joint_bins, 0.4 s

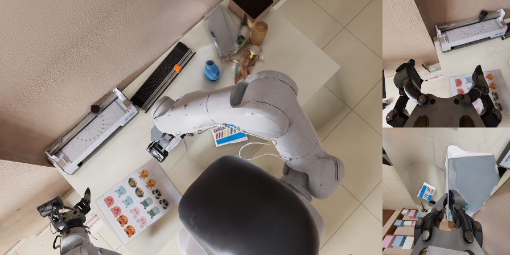R joints 58 -97 -67 -103 21 -32 24, 374 -86 191, 1 0 -100, 100 10 1, 2. L joints 83 -85 -116 -117 62 -33 -69, 460 338 186, 79 -22 -58, -27 -96 1, 121. Camera 187 18 1236, 15 -14 -98, -70 -72 0

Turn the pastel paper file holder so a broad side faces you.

123 130 130 131 134 132 135 0 128 128 128 128 128 128 128 255
